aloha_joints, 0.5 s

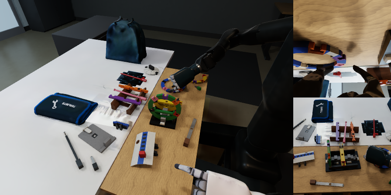R joints -48 -46 73 -13 -79 3 18, 457 -129 27, 70 -13 -71, 19 98 0, 35, tips 9 88 177, 9 143 190, -6 89 119, -24 94 123, -44 99 121. L joints 30 38 12 -35 24 8 17, 297 364 148, 79 -36 -49, 61 39 69, 64, tips -14 87 177, -13 172 180, 3 103 116, 23 104 115, 41 111 118. Camera 312 608 570, 28 -72 -63, -93 -36 0
[0.517, 0.661, 0.209, -0.615, 0.426, 0.134, 0.298, 0.73, -0.014, 0.087, 0.177, -0.013, 0.172, 0.180, 0.003, 0.103, 0.116, 0.023, 0.104, 0.115, 0.041, 0.111, 0.118, -0.835, -0.811, 1.268, -0.234, -1.379, 0.054, 0.309, 0.42, 0.009, 0.088, 0.177, 0.009, 0.143, 0.190, -0.006, 0.089, 0.119, -0.024, 0.094, 0.123, -0.044, 0.099, 0.121]

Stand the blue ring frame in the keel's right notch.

[0.517, 0.661, 0.209, -0.615, 0.426, 0.134, 0.298, 0.76, -0.014, 0.088, 0.177, -0.013, 0.171, 0.180, 0.003, 0.103, 0.116, 0.023, 0.104, 0.115, 0.041, 0.111, 0.118, -0.837, -0.809, 1.268, -0.212, -1.375, 0.044, 0.286, 0.39, 0.009, 0.088, 0.177, 0.009, 0.144, 0.190, -0.006, 0.089, 0.119, -0.024, 0.094, 0.123, -0.044, 0.099, 0.121]
